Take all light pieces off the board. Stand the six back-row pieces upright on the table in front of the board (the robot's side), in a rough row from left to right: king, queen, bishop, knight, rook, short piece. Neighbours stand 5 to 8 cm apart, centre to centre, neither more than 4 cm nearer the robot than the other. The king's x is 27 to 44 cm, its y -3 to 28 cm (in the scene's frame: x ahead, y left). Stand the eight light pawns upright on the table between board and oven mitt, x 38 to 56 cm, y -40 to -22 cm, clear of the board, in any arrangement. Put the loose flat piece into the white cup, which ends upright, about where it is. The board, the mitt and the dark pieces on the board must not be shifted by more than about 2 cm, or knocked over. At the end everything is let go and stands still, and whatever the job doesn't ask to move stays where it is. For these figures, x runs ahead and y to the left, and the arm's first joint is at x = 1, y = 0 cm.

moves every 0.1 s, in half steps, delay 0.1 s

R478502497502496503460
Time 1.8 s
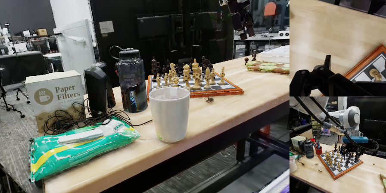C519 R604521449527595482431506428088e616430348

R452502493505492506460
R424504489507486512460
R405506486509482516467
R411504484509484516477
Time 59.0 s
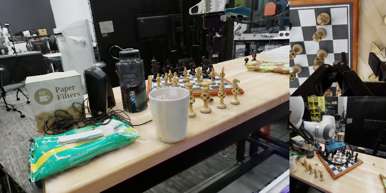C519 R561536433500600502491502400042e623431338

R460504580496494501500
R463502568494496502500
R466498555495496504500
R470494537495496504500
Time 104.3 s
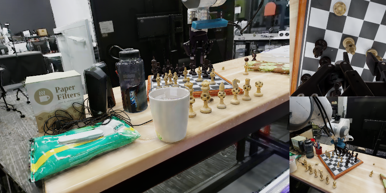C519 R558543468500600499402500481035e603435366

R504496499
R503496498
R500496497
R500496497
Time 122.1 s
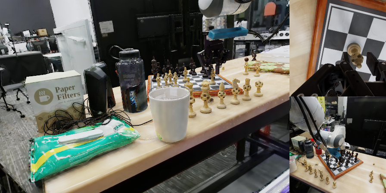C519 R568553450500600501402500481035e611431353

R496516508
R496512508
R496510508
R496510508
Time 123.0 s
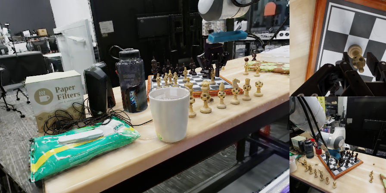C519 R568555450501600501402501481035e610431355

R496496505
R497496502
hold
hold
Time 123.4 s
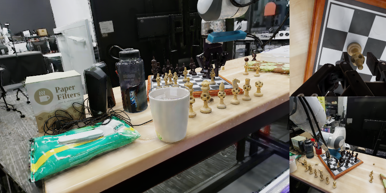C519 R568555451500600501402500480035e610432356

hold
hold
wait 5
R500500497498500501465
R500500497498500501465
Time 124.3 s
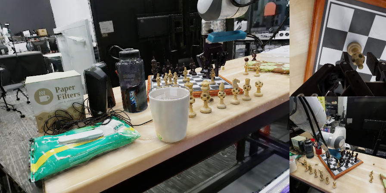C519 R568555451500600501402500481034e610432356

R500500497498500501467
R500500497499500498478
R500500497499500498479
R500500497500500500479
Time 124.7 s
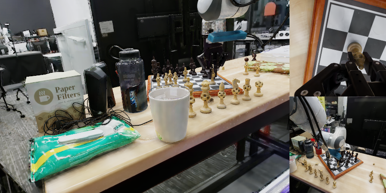C519 R568555451499600500402499481021e610432356

R500500500500500500479
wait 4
R505482504
R512466509
R534462529500504500490
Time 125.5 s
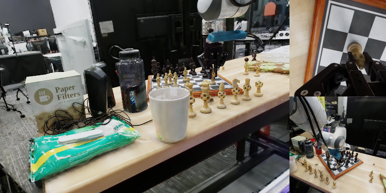C519 R568555451500600500402500481021e610432356

R554464545502506499490
R554474542
R563486548502506499490
R570498553502506499490
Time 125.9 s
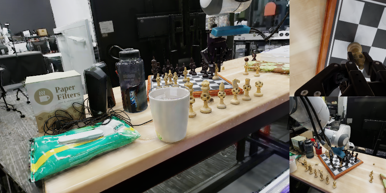C519 R575550457499600500401499484021e611432357

R576504561502506499490
R557506550
R555508554500506500490
R556508558
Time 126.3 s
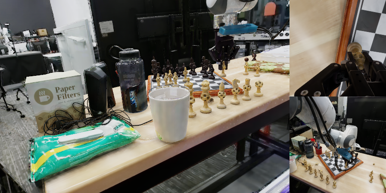C519 R585551463500600500401500487021e611432360

R565508566500506500490
R552506553
R556508555500506500490
R558508557500508500490
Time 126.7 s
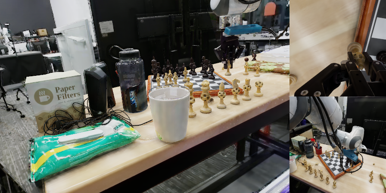C519 R593551470500600500401500489021e611434364

R566508565500508500490
R551506552
R554508555498506501490
R555508556498506501490
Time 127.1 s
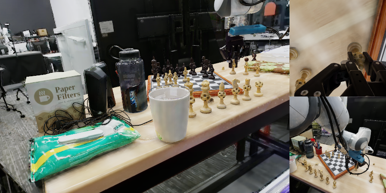C519 R602552477500600500400500493021e610435370

R555508556
R555512554500506500490
R546514548
R538514541
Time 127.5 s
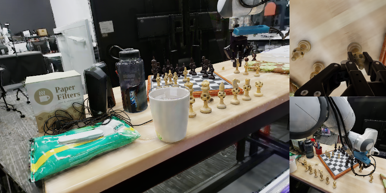C519 R610554484500600500400500496021e610438376

R531514534500504500490
R522510526
R516512521
R512514516
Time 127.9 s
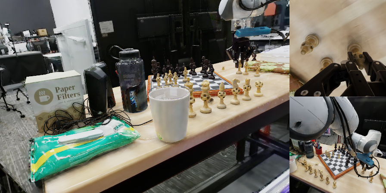C519 R614556487501600500400501497021e609440379

R511516514
R511518514
R511518514
R509516516
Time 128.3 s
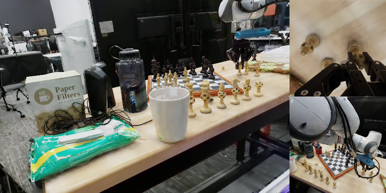C519 R614558488501600499400501497021e609441381

R509512516
R508508517
R508504517
R508502517
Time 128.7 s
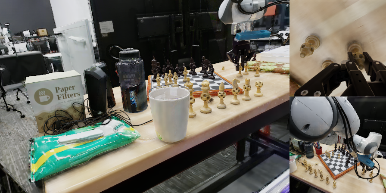C519 R615559488501600498400501497021e609441382

R506502515
R506502515
R505502514
R503502510
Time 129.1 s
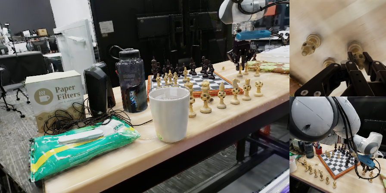C519 R616559489500600499400500498021e609441382

R499502506
R497502502
hold
hold
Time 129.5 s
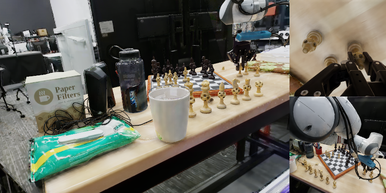C519 R616560490500600500400500498021e609442383

hold
hold
hold
R500500500500500500515
R499502498500500500515
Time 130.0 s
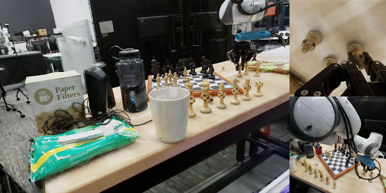C519 R616560490500600500400500498021e609442383

R499502498500500500515
R499502498500500500507
hold
hold
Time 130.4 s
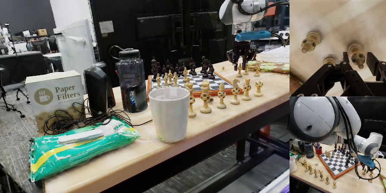C519 R615560490500600500400500498036e609442383

R499480498
R499458498
R489424496
R482394489
R451378474
R425374464
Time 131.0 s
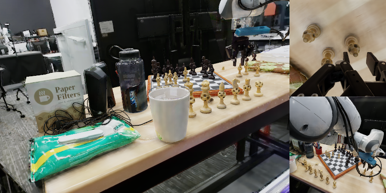C519 R613550492498600502400498497035e610440379

R409398456495504496500
R408426454495504496500
R414448455494504495500
R448470461492504493500
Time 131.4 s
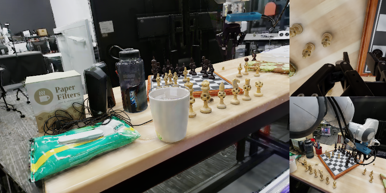C519 R597537488497600503400497496035e609437373

R450478463494504492500
R445482464495504494500
R430480460495504494500
R447480462495504494500
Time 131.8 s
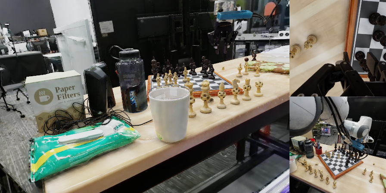C519 R587536486497600502400497496035e608436371

R446480461495504494500
R443480460495504494500
R432482459494504492500
R450484463496504491500
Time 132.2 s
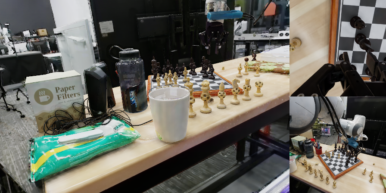C519 R576535483496600502400496496035e606436370

R445482464496504491500
R444482465497504492500
R432480463497504492500
R452482469497504492500
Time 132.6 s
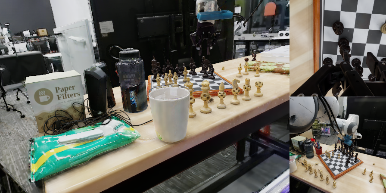C519 R566535480496600502400496496035e604436369

R447482470497504492500
R444486469496504491500
R434486469496504491500
R434500472496504491500
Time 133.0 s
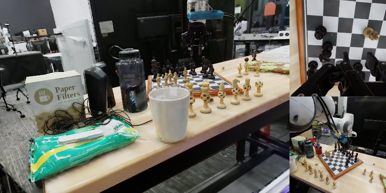C519 R554533476496600502400496496035e602436369

R442512476496504491500
R457522482497506490500
R470522490497506490500
R483522498498504491500
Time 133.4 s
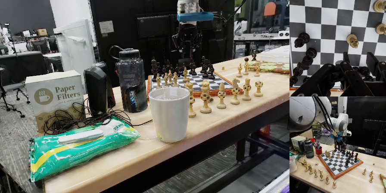C519 R544536472496600500400496496035e600437370

R494522502500504493500
R499520506502504493500
R501518504502504493500
R500518503502504493500
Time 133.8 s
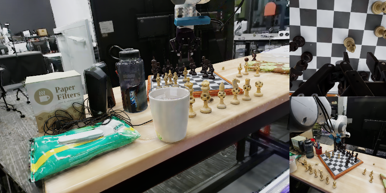C519 R543539472497600499400497496035e598438371

R500518500502504493500
R500518500502504493500
R502514499502504493500
R503510498504504495500
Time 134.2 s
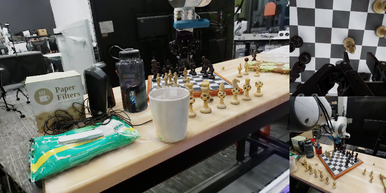C519 R543542472497600499400497497035e598438372

R503504498504504495500
R505502496504504495500
R506502495501504494500
R506502495501504494500
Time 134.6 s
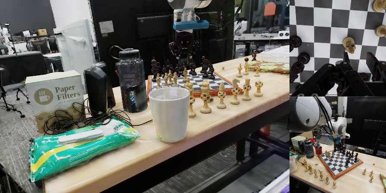C519 R542542473497600499400497497035e597439373

R506502495
R505500496
R505500496
R506498498
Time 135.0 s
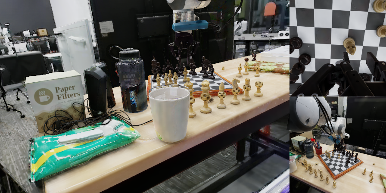C519 R542543472499600500400499498035e597439373

R504498499
R504496499
R503496498
R500498497
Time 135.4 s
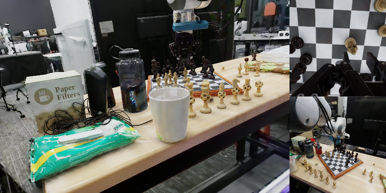C519 R543543472500600500400500499035e597439373

R500498497
R500498497
R500498497
R500498497
R503512498
R503528498
R504540499
R501546502
R497546510
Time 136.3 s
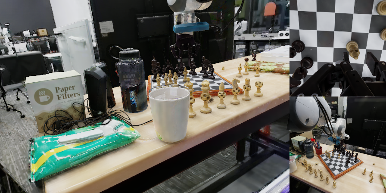C519 R544546470501600498400501499035e597439373

R494542512
R494538515
R494534515
R492532513
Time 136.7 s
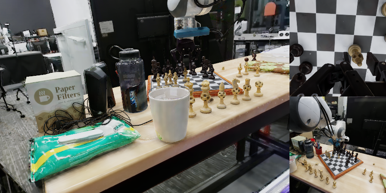C519 R544550470501600498400501499035e596440374

R492530513
R492530513
R491524514
R491520514
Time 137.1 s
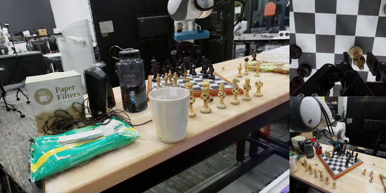C519 R544553470501600498400501499035e595440375

R491514514
R492512513
R492512513
R493512510
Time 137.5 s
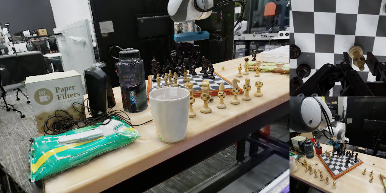C519 R544554471501600499400501499035e595440375

R495510506
R495504504
hold
R498496501
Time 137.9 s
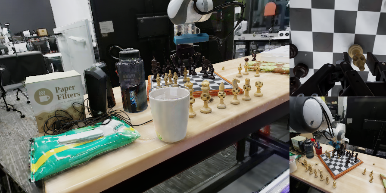C519 R544555472500600500400500499035e595441376

R498496501
R498496501
R498496501
R500496503
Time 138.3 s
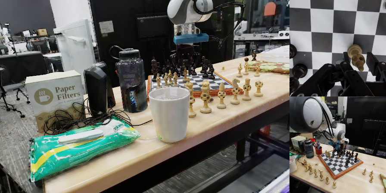C519 R543555472500600500400500498035e595441376

hold
hold
hold
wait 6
R500500497500500500465
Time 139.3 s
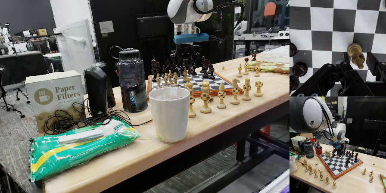C519 R543555472500600500400500498035e595441376

R500500497500500500465
R500500497500500500467
R500500497500500500478
R500500497500500500479
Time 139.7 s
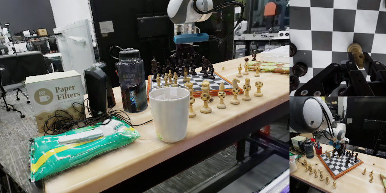C519 R543555472500600500400500498021e595441376

R500500497500500500479
R500500497500500500479
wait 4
R500480497
R500458497
R508424497
R514394499
R544374502
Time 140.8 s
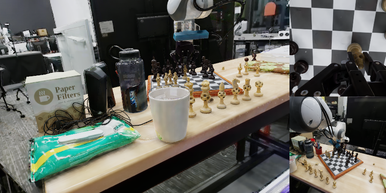C519 R543550472499600500400499498021e596440374

R571368504
R592394506500502497490
R602422506
R602448506
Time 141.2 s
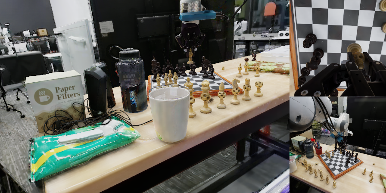C519 R553531473498600500400498500021e602436368

R576472501
R579486498499502496490
R585492496
R598492497
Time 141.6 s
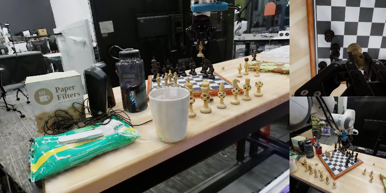C519 R564527475498600500400498501021e606434365

R582492496
R586492495501502494490
R589496496
R599498496501502494490
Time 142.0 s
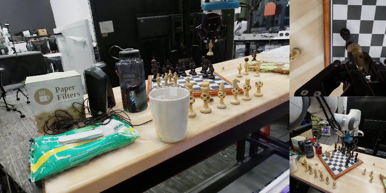C519 R575527476498600500400498502021e608434364

R582500496
R585502496500502497490
R588504497
R597508500502502496490
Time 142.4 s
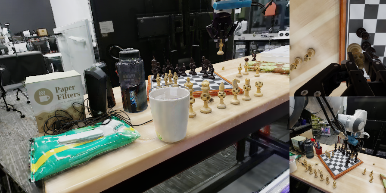C519 R587527476498600499400498503021e611433362

R579506498
R580512500
R582518503505502496490
R592524506505502496490
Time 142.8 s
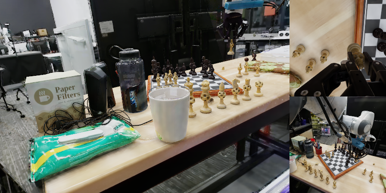C519 R598529476498600498400499505021e613433362

R576520508505502496490
R573530508505500496490
R570542510505500496490
R577556512505500496490
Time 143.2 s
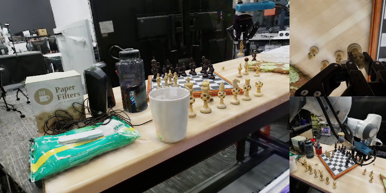C519 R609532476498600498400498506021e614433362

R562548513505500496490
R554562515
R542572516
R536576515
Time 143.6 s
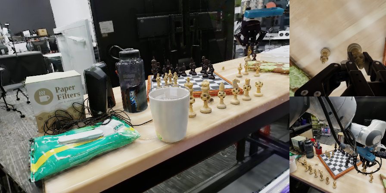C519 R619540476499600498400499506021e615433365

R528576514
R521568514
R514558515
R511548514504502499490
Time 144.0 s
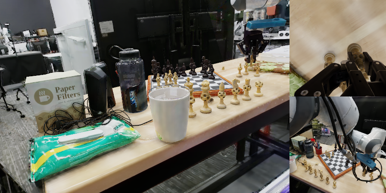C519 R622550476499600498400500506021e614435369

R511532514
R510528513
R510524513
R510524513
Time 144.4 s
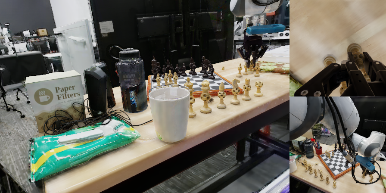C519 R622555476499600498400500507021e613436371

R508526511
R508526511
R508528511
R508522511
